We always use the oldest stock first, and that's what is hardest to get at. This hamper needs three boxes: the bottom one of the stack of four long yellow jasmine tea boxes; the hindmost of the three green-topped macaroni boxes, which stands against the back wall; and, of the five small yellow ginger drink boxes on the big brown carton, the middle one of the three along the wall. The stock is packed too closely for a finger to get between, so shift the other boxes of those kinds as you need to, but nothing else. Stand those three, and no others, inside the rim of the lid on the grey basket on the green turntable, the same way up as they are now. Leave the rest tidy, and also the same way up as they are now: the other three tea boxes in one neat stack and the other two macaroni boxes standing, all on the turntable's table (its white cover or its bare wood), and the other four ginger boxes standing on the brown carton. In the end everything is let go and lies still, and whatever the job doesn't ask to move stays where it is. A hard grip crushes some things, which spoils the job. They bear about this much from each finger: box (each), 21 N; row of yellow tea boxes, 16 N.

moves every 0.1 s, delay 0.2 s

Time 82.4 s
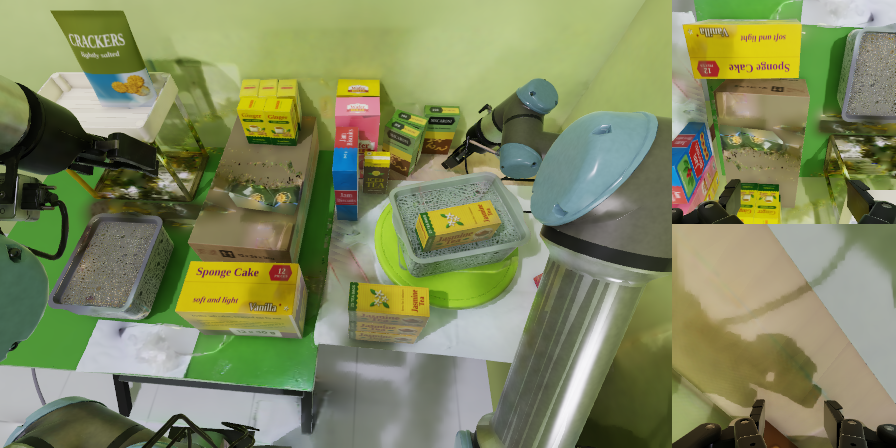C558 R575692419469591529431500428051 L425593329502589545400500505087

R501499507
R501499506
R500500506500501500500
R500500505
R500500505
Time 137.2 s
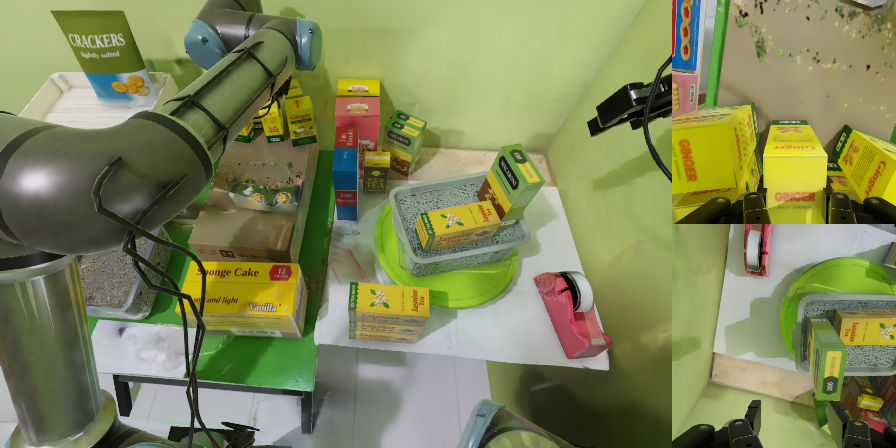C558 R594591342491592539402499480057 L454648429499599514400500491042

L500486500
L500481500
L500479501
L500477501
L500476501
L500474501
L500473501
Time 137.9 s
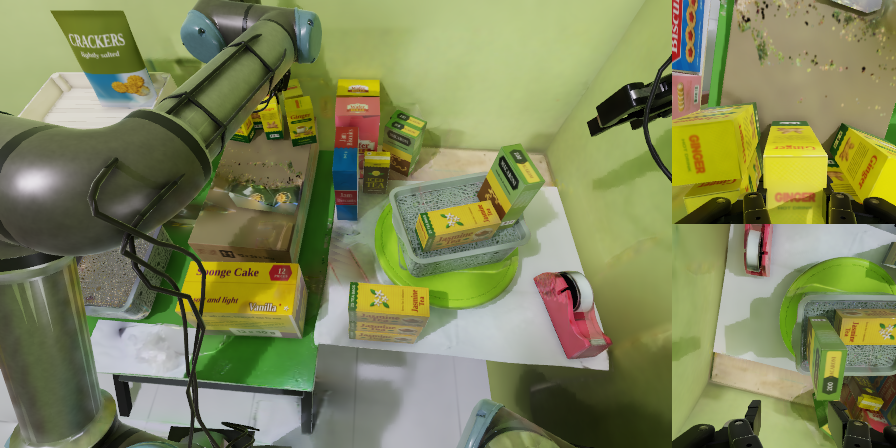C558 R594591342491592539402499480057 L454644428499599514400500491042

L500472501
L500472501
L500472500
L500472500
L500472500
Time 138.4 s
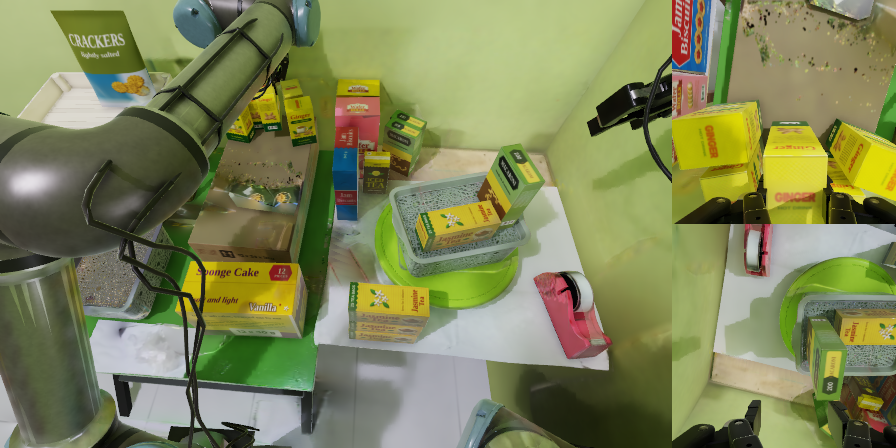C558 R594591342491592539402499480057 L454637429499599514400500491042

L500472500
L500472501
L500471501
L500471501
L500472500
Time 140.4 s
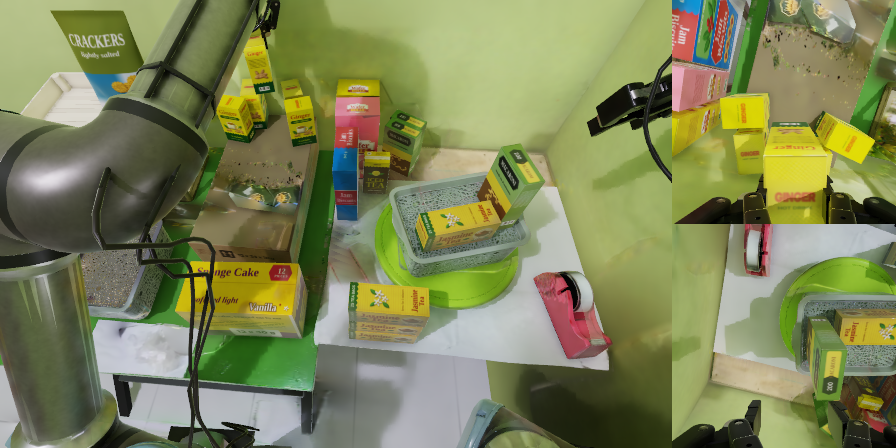C558 R594591342491592539402499480057 L454609428498599513402500482042

L500498500
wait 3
L510500497
L537503488
L576508473
L619513451499500500500
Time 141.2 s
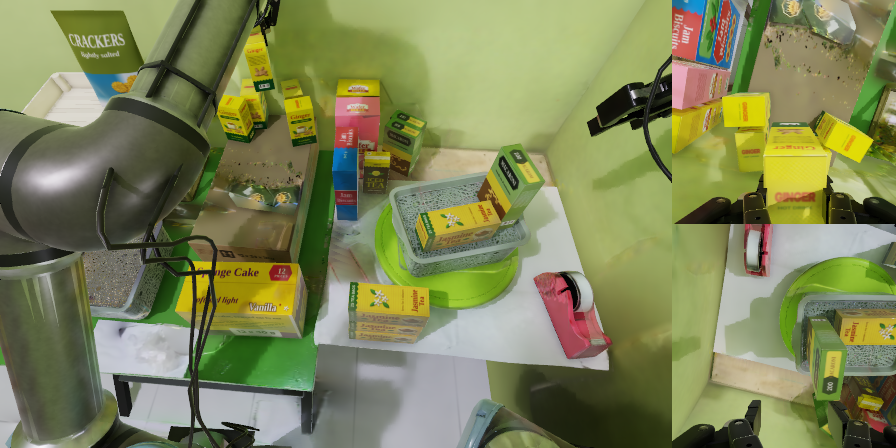C558 R594591342491592539402499480057 L455608428498599513402500481042

L605512455
L629517433
L597513447
L619518422
L590514438
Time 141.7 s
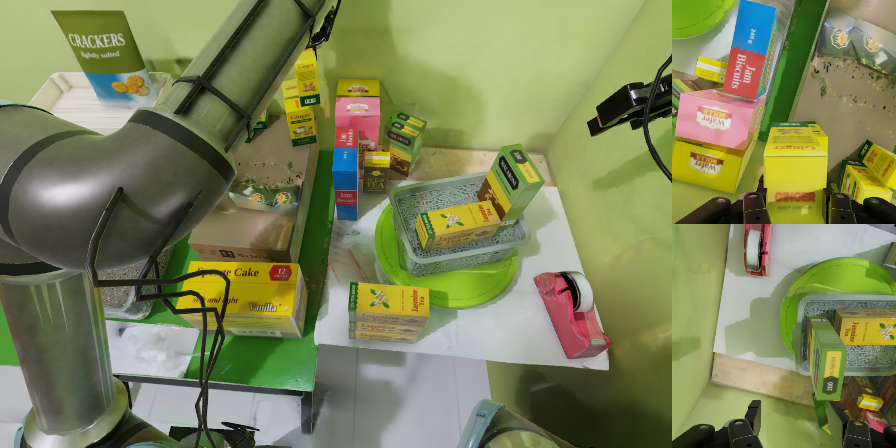C558 R594591342491592539402499480057 L488612415497599512402500481042

L610519411499500499500
L582515430
L597521405
L571516425
L579521406
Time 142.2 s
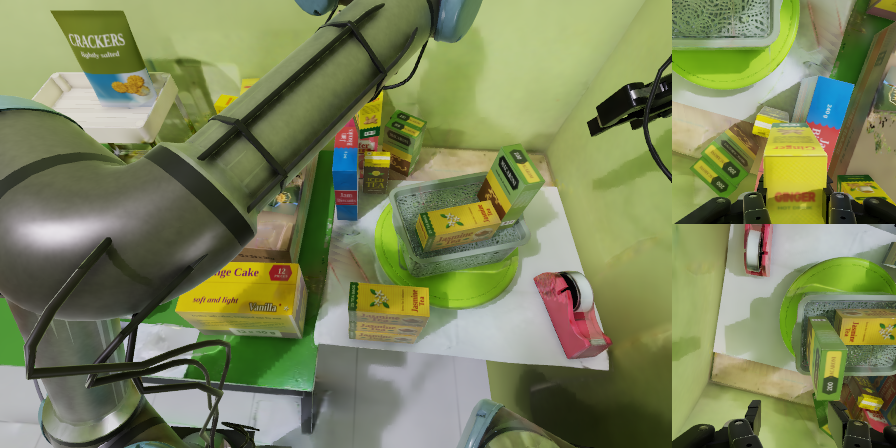C558 R594591342491592539402499480057 L515616395498599512402500481042

L577523396
L560518415
L553518417
L538514435
L525510454
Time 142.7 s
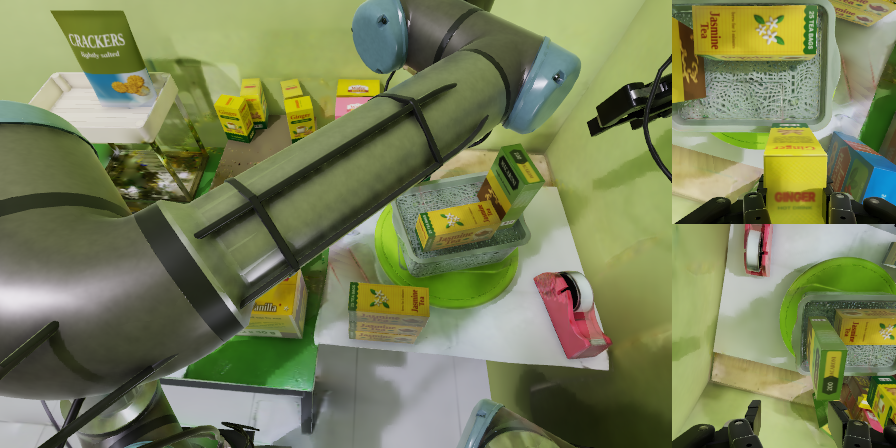C558 R594591342491592539402499480057 L539623368498599511402500481042

L515506471
L507503484
L503501492
L501500496
hold
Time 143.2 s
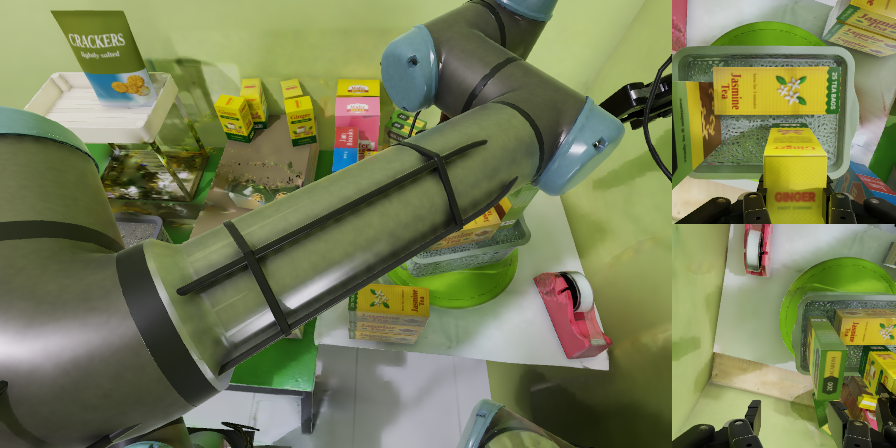C558 R594591342491592539402499480057 L546626355498599511402500481042

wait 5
L499505499499500501500
L498509497498499501500
L498513497
L498515497
L499516498
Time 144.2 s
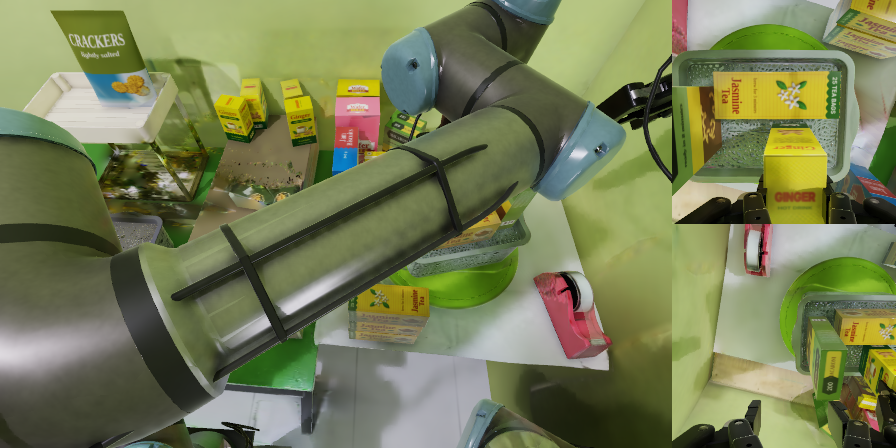C558 R594591342491592539402499480057 L546626354498599511402500481042

L500516499
L500514500
L500512500
L500509500
L500507500
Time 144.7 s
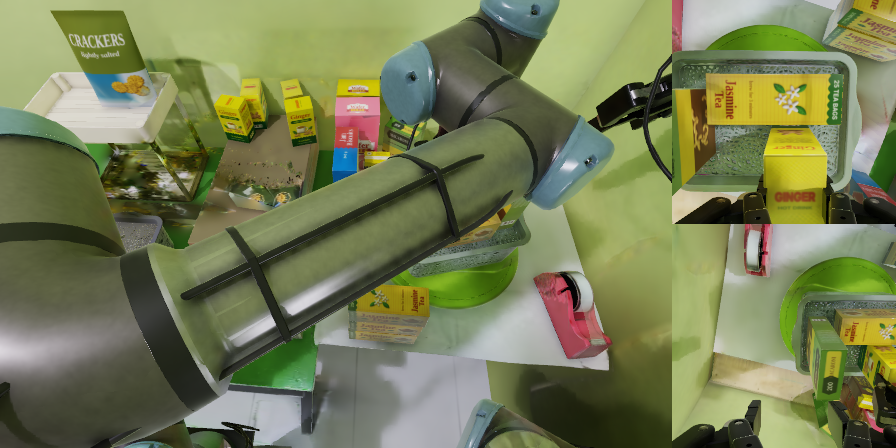C558 R594591342491592539402499480057 L546630353497599510402499481042

L500506500500500500523
L500505500500500500523
L500504500500500500523
L500503500500500500523
L500496500500500500516
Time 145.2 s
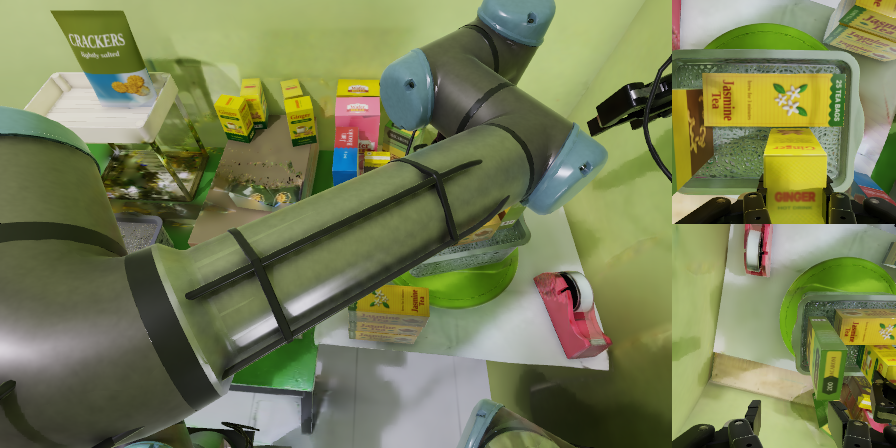C558 R594591342491592539402499480057 L546632353498599510402500481045

L500490500
L500483500
L500478500
L500475500
L500476500
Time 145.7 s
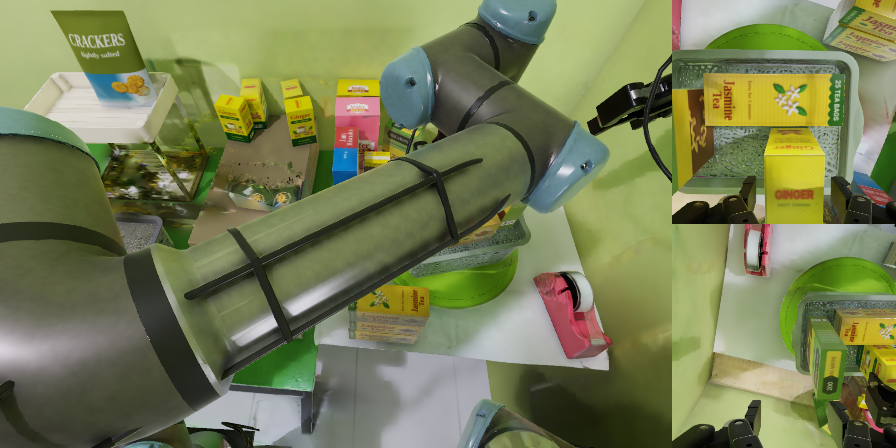C558 R594591342491592539402499480057 L546630353497599510402499481065

L500476500501499500523
L500475501502499500523
L500475501504499500523
L500478500504499500523
L500484500503499500515
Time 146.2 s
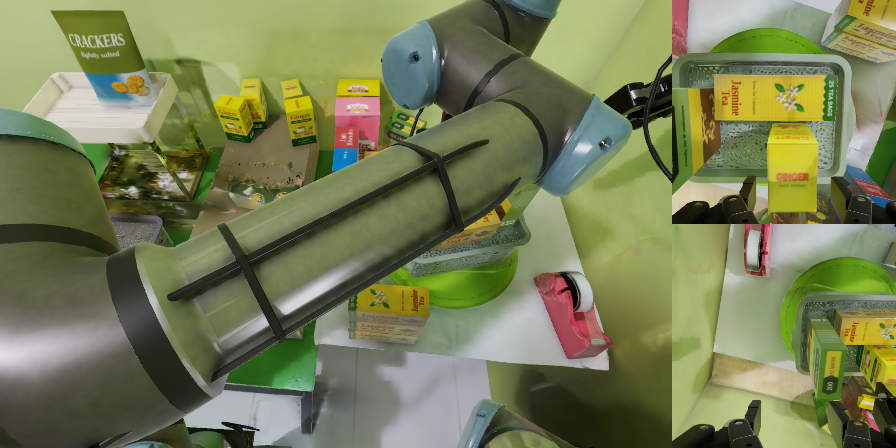C558 R594591342491592539402499480057 L546624353497599511402500480068

L500489500
L500493500
L500496500
L500497500
L500498500
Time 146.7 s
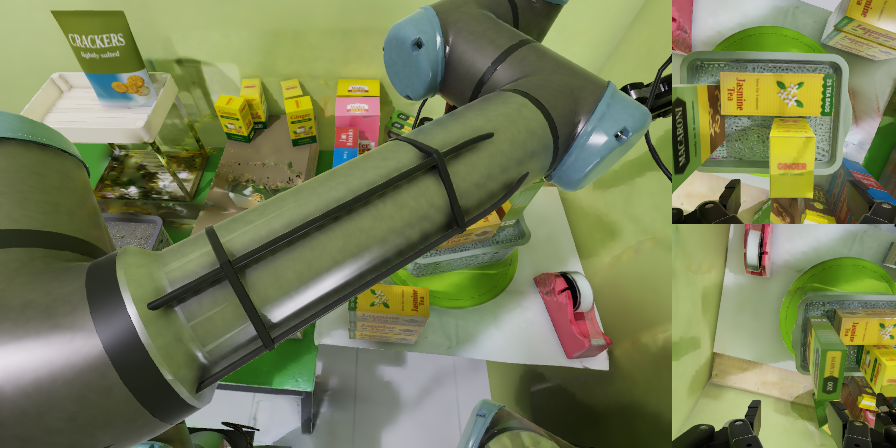C558 R594591342491592539402499480057 L546619353497599513402500479087

hold
hold
hold
hold
hold
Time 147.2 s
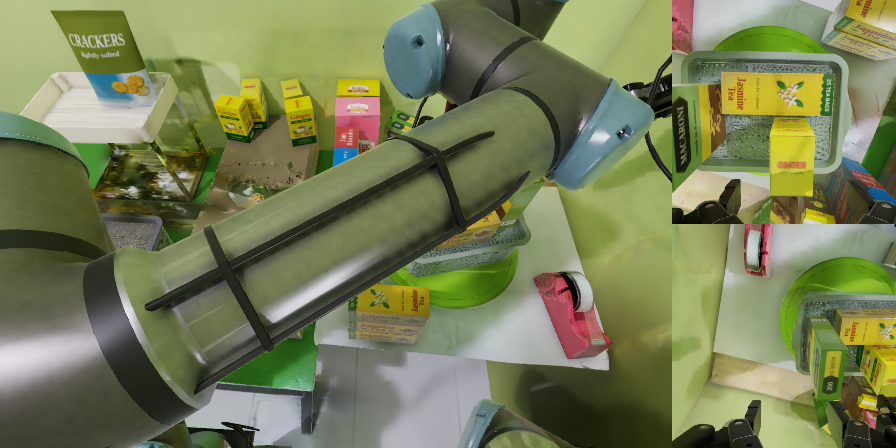C558 R594591342491592539402499480057 L546619353497599514402500479087

hold
L495502509
L481507534
L457515569
L427525607
L435522594
L408528614
L427522585
L399529602
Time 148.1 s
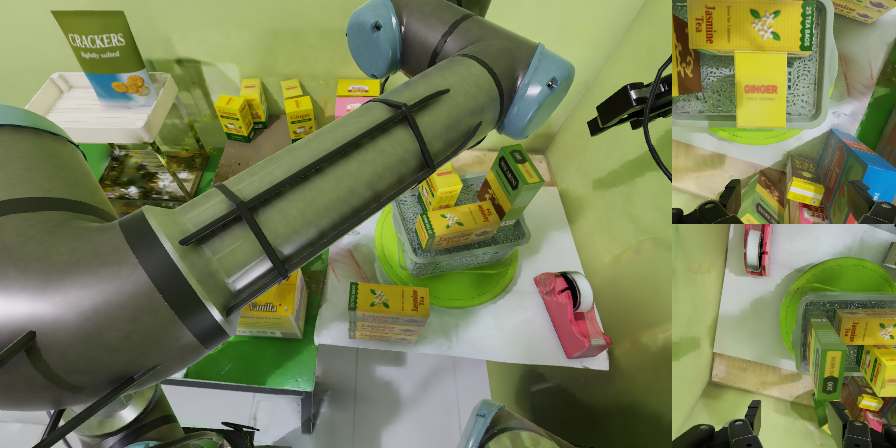C558 R594591342491592539402499480057 L533623373497599514402500479087

L420523577
L393529591
L416523568
L396527574
L391528570
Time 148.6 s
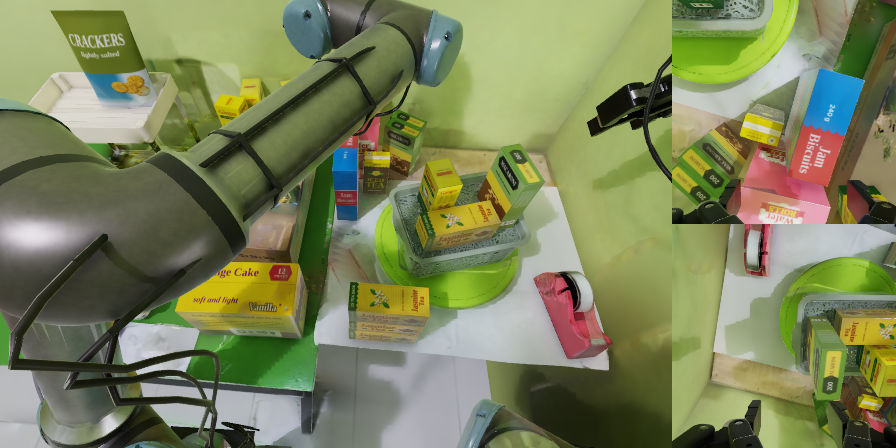C558 R594591342491592539402499480057 L507630401497599514402500479087

L412523554
L426519542
L452513526
L471509515
L484506508
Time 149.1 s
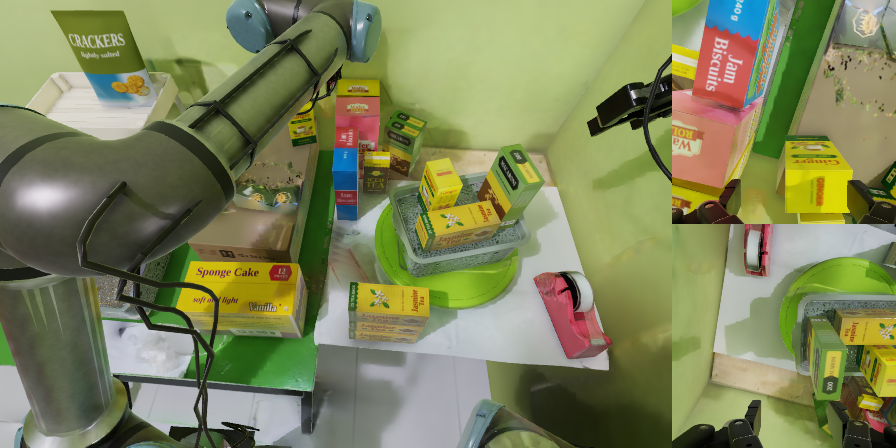C558 R594591342491592539402499480057 L479636419497599514402500479087

L492504504
L496503502
L498502502
L499502501
hold
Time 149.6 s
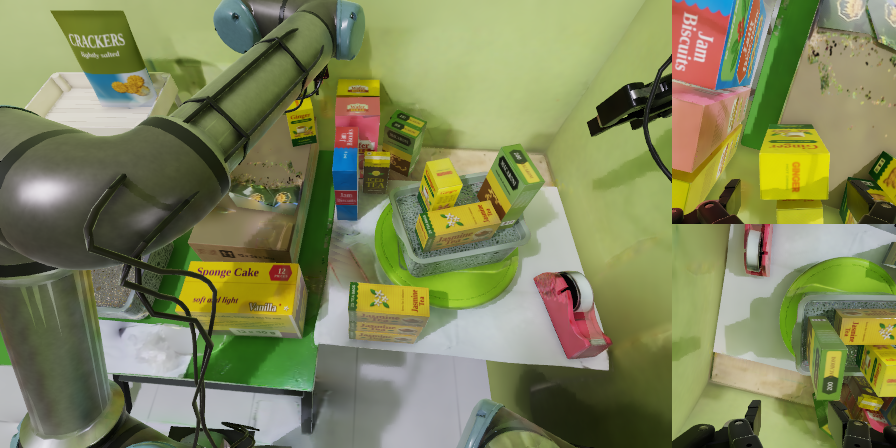C558 R594591342491592539402499480057 L474638422497599514402500479087

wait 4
L500505500
L500511499
L500517499
L500521499
L500523499
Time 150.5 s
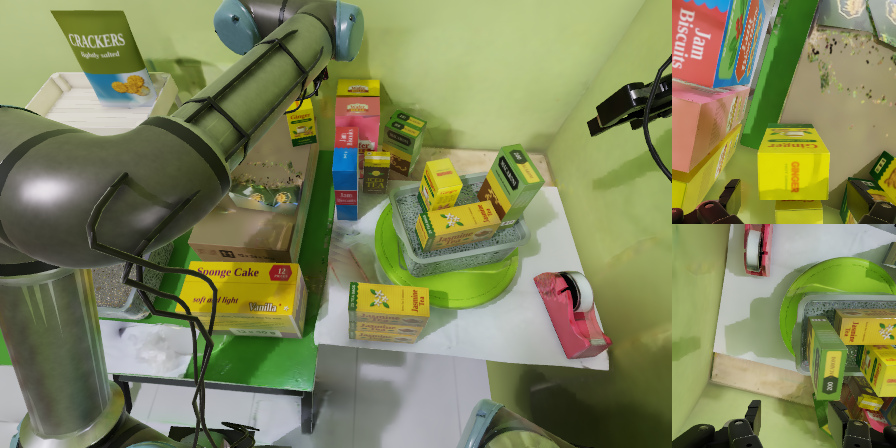C558 R594591342491592539402499480057 L473639422497599514402500479087

L500524499
L500520499
L500516499
L500511499
L500508500
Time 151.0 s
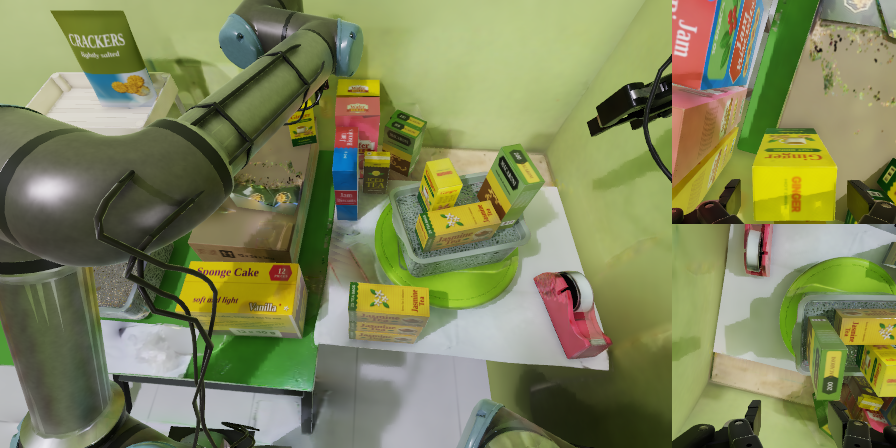C558 R594591342491592539402499480057 L473645422497599514402500479087

L500505500500500500474
L500503500500500500474
L500502500500500500474
hold
L500501499500500501482
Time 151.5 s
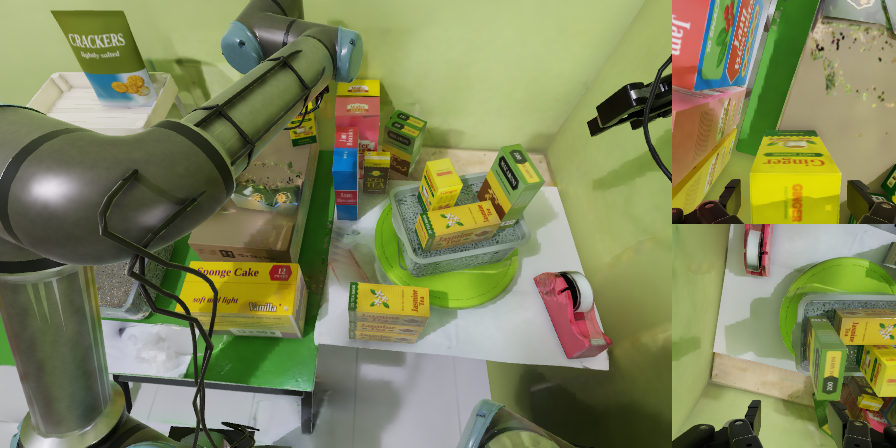C558 R594591342491592539402499480057 L473647422497599514402500479083

hold
hold
hold
hold
hold
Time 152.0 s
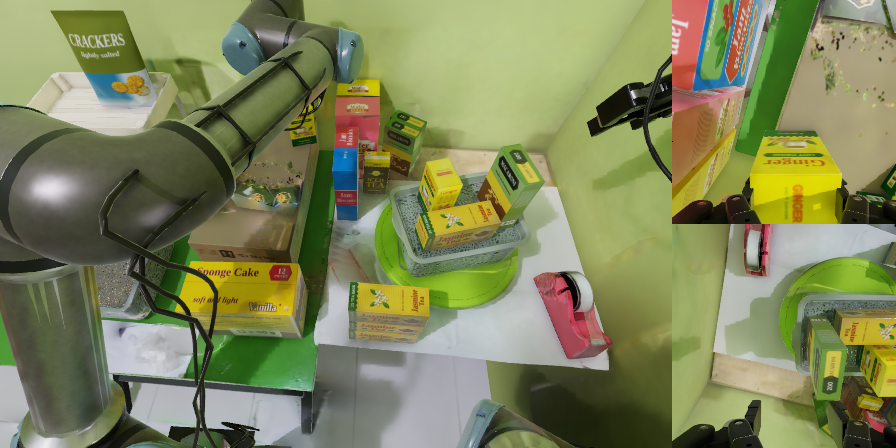C558 R594591342491592539402499480057 L473648422497599514402500479061

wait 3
L498495501
L496492501
L492492501500504499500
L488492501500508499500
L485494501500512499500
L483496501500515500500
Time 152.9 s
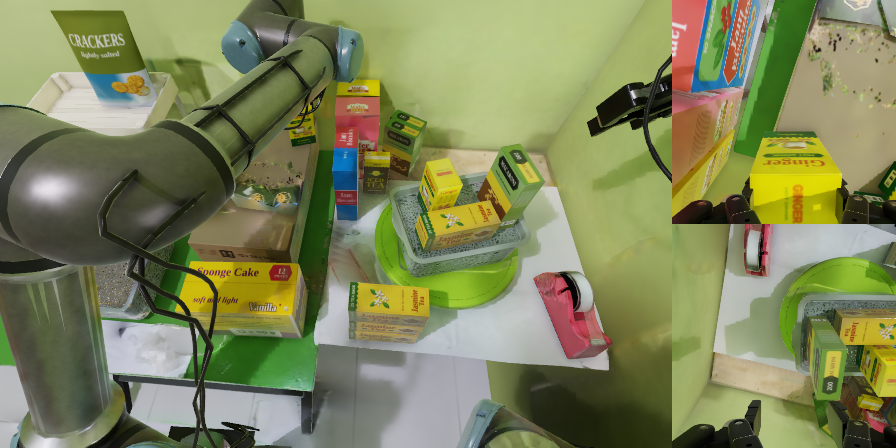C558 R594591342491592539402499480057 L473647422497599513402499480061

L482498501500517500500
L482499501500518500500
L482499501500518500500
L482499501501518500500
L486501501501514499500
